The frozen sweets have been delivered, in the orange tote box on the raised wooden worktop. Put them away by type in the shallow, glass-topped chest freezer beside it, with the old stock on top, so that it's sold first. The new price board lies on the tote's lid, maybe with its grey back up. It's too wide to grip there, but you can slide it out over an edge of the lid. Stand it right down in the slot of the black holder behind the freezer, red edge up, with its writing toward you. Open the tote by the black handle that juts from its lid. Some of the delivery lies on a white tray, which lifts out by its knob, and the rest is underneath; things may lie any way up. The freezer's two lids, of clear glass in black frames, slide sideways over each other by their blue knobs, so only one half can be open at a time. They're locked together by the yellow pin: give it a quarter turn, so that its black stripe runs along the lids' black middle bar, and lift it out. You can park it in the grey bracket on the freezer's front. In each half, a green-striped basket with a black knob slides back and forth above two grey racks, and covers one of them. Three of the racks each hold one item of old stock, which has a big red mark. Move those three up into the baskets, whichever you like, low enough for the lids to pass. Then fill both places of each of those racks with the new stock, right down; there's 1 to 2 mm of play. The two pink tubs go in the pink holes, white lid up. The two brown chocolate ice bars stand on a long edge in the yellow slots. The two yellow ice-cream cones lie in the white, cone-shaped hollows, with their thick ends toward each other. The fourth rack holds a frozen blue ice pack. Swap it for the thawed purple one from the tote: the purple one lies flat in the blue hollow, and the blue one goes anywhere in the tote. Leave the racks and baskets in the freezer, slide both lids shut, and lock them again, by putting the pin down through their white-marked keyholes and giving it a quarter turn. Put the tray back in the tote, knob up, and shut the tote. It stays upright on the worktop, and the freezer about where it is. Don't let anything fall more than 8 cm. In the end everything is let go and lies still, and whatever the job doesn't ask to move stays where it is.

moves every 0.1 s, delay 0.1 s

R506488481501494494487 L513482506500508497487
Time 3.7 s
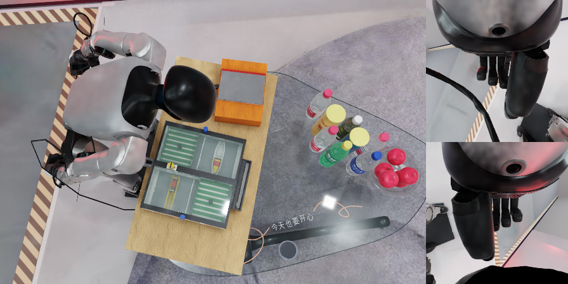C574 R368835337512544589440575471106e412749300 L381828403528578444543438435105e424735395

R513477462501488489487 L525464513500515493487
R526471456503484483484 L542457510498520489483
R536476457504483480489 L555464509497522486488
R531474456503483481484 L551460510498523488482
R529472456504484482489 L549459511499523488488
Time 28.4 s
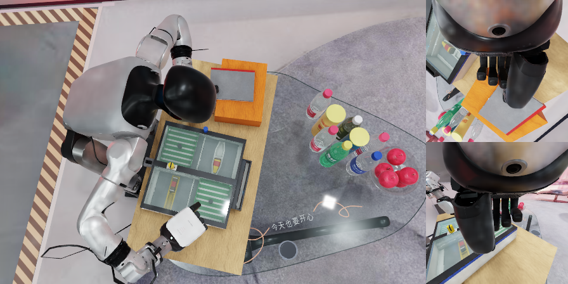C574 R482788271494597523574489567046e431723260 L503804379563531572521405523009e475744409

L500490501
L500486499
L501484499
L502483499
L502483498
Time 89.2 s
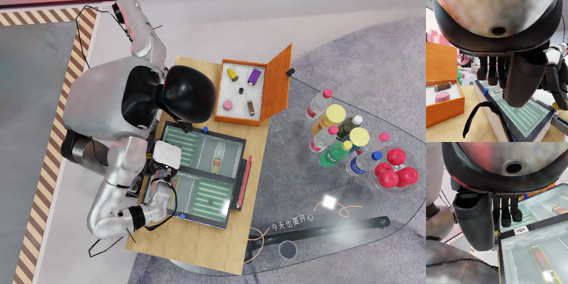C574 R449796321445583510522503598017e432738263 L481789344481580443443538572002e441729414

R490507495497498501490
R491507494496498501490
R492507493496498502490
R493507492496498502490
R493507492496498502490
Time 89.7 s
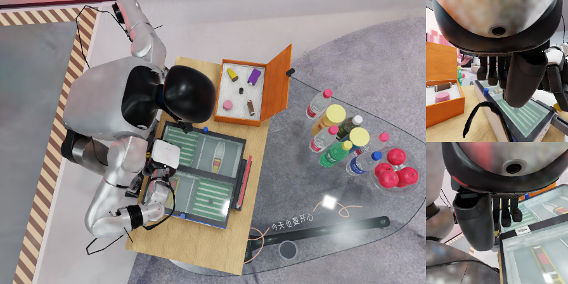C574 R448796322446583511522501598017e431738264 L481789344481580443443538572002e441729414

R493507492496498502490
R493507492496498502490
R493507492496498502490
R494507492495498501490
R494506493496498501490
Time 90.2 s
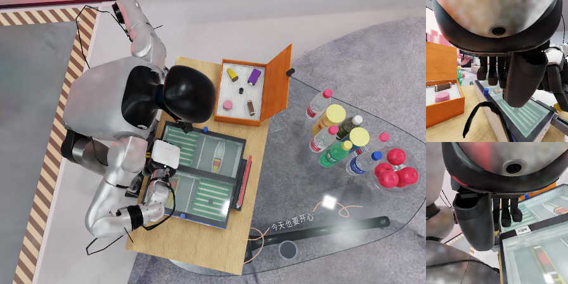C574 R448796322446583511522501598017e431738264 L481789344481580443443538572002e441729414

R494506493496498501490
R494506493496498501490
R495505494496499502490
R495505494496499501490
R495505494497499501490
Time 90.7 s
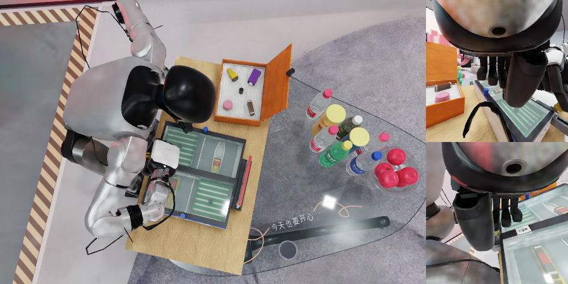C574 R448796322445583511522502598017e431738264 L481789344481580443443538572002e441729414

R496505494497499501490
R499504495
R502501499
R502501499
R502501499
R502501499
R502501499
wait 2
R497501501500503502490
R495501502501506504490
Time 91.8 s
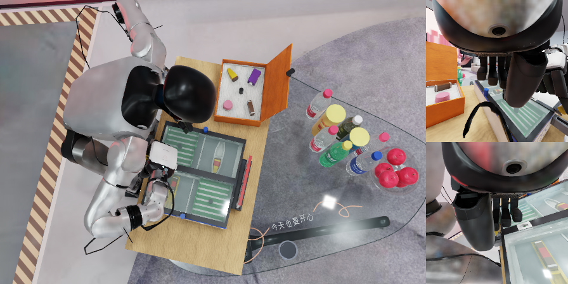C574 R446797320444582508521505598018e430738264 L481789344481580443443538572002e441729414

R493501503502508505490
R492501504503508505490
R493503503502504503490
R495500507504501501490
R496498507504499500490
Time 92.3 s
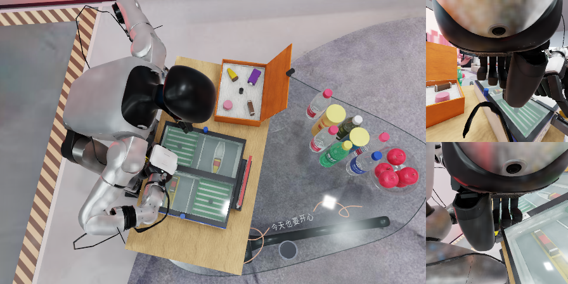C574 R445800319441579514531507595018e427738266 L481789344481580443443538572002e441729414

R495500507504499500490
R495503505503498500490
R495501505503498500490
R495502504502498501490
R496504504
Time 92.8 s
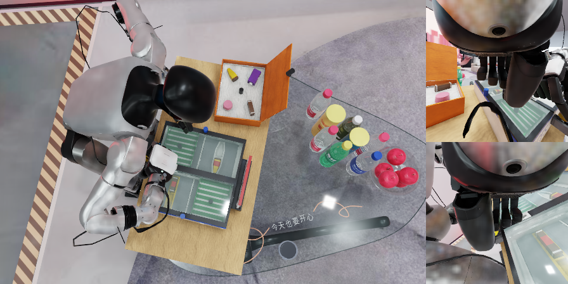C574 R445801320441579515531505595018e427740267 L481789344481580443443538572002e441729414

R495503503
R496502502
R499499503
R500499503
R499498503
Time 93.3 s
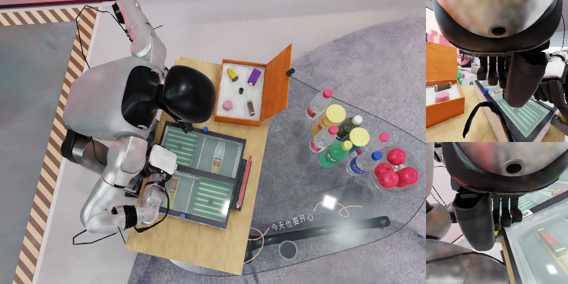C574 R444802321440579515530505595018e427741267 L481789344481580443443538572002e441729414

R499498503
R499498503
R499498503
R499498503
R499498503
R499498502
R500498502
R500498502
R500499502
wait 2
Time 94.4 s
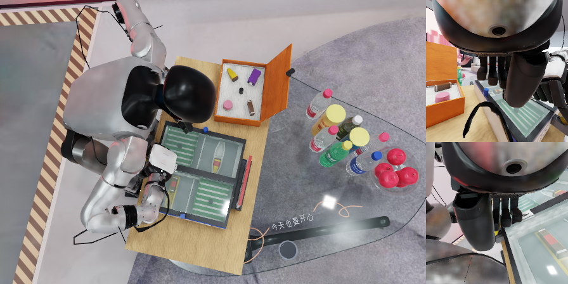C574 R444802321441579515530505595018e427741267 L481789344481580443443538572002e441729414

hold
hold
R500499500501500500508
R501500500
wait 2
R503500499
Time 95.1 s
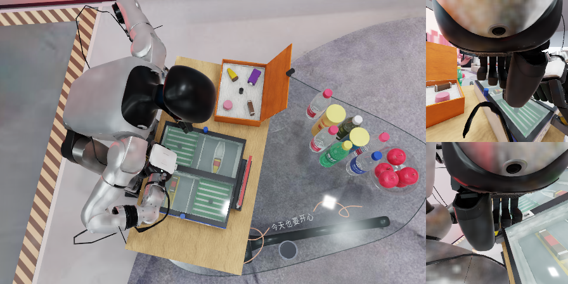C574 R444802321440579516530504595018e427741267 L481789344481580443443538572002e441729414

R504499499
R505499499
R506499499
R508500498499501498500
R509500498498502497500
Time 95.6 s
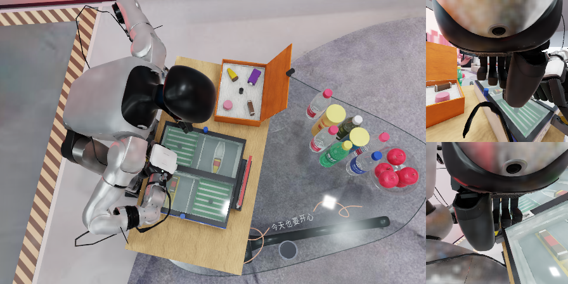C574 R444801321439578515529504596018e428741266 L481789344481580443443538572002e441729414

R511501498498502495500
R513502497497502494500
R509504497497501496500
R506506497497501497500
R506506497498502498500
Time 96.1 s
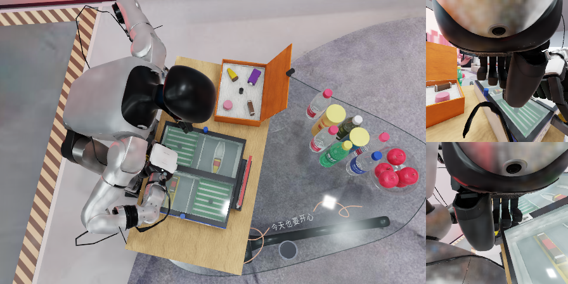C574 R445801321442580515529503596018e427741267 L481789344481580443443538572002e441729414

R506505497498502498500
R505505498498502499500
R506505498498502499500
R506505498498502499500
R506505498498502499500
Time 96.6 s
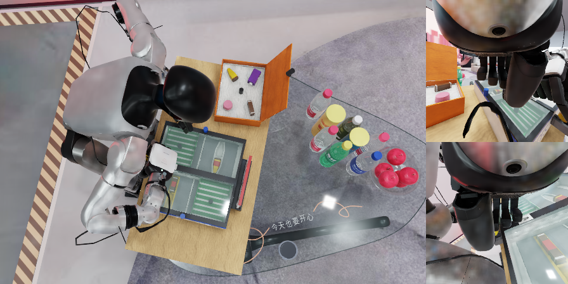C574 R445801321443581514528503596018e427741267 L481789344481580443443538572002e441729414

R506505498498502499500
R506505498498502499500
R506505498498503499500
R506504498498503499500
R506505497498503499500
R506505498498503499500
R506505498498503499500
R506504498498503499500
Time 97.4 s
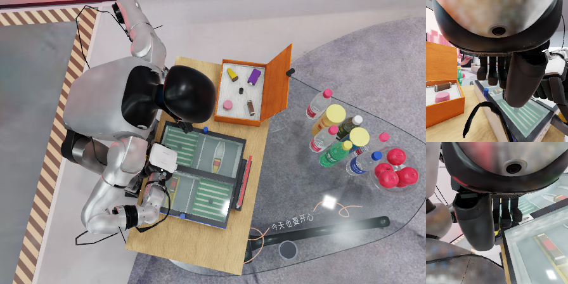C574 R445801321443581514528502596018e427741267 L481789344481580443443538572002e441729414

R506504497498502499500
R504504498498502500500
R502503499499502502500
R500503499499502503500
R498502500500502504500
R497502500500502504500
R496501500500502504500
R497502500500501503500
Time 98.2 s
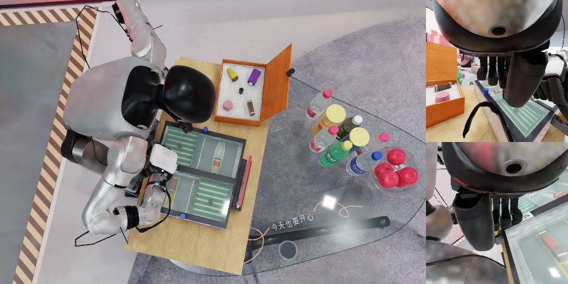C574 R444801321440578516529503596018e428741266 L481789344481580443443538572002e441729414

R499504500
R499503500
R499502500
hold
hold
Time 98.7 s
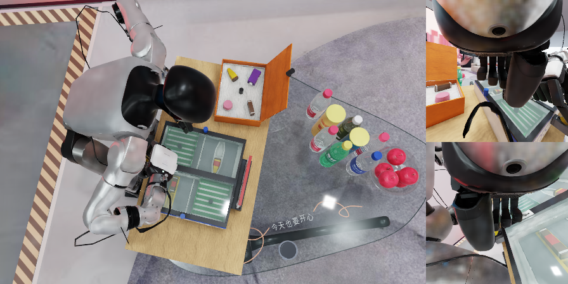C574 R444802321438577516530504595018e428741266 L481789344481580443443538572002e441729414

hold
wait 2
R501500500
R501500500500500500514
R502500499
R502500499500500500495
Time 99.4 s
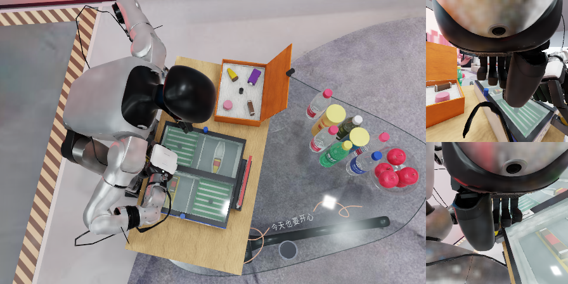C574 R444802321438577516530504595019e428742266 L481789344481580443443538572002e441729414

R502500499500500500495
hold
R502499499
R502499499
R502499499
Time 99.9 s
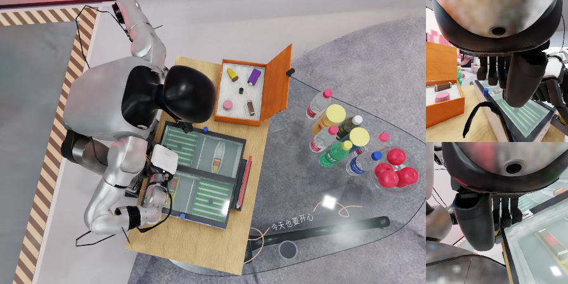C574 R445802321439577516530503595019e429742266 L481789344481580443443538572002e441729414

R502500498
R503500498
R503499498
R503499498
R503499498
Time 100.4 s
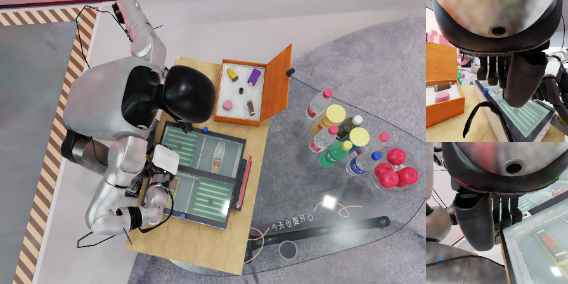C574 R446802321438577516530503595019e430742266 L481789344481580443443538572002e441729414

R503500498
R502500498
R502500498
hold
hold
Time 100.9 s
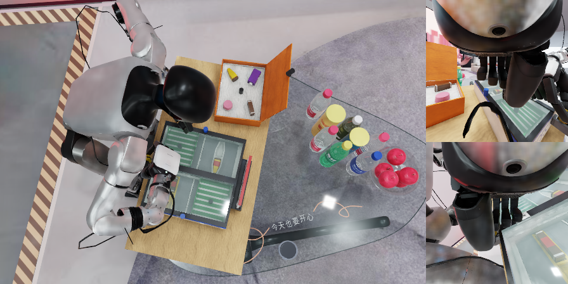C574 R446802321438577517530503595019e431742265 L481789344481580443443538572002e441729414

hold
hold
hold
hold
hold
R500500500500501500528
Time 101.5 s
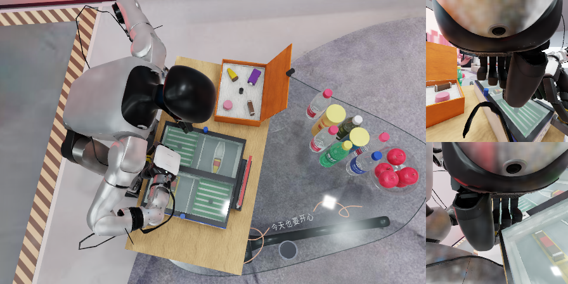C574 R446802321438577516530504595019e431742265 L481789344481580443443538572002e441729414

R500500500500501500528
R501500500500500500515
R500500501500500500506
R498500501500500500505
R499500501500500500505
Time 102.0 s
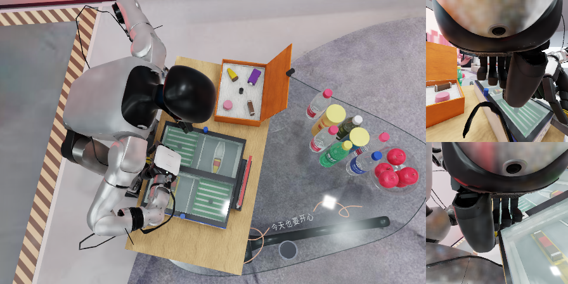C574 R447802321438577517531504595036e431741265 L481789344481580443443538572002e441729414

R500500500500499500505
R500488499500499500505
R499475500500500500505
R505468495499502496500
R512468489498504492500
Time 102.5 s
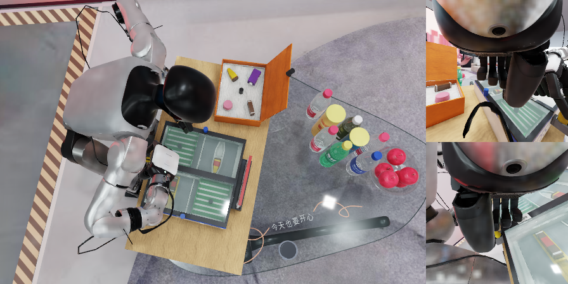C574 R445796320438577516530505595037e428737265 L481789344481580443443538572002e441729414

R521480477495507485500
R525491468493509481500
R519498475494506485500
R516502470492505487496
R517502467491507486500
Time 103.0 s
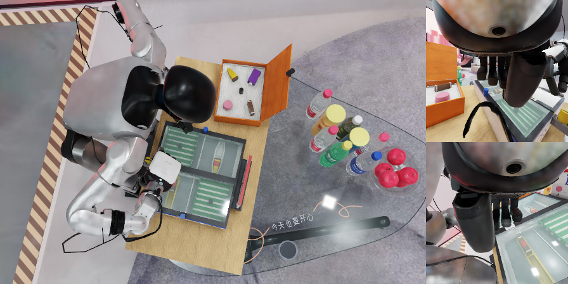C574 R453791310456588515541504591037e420732268 L481789344481580443443538572002e441729414

R513501473493507489500
R513501471493506489500
R517500468493507486500
R514500472494507489500
R513500470493507489500
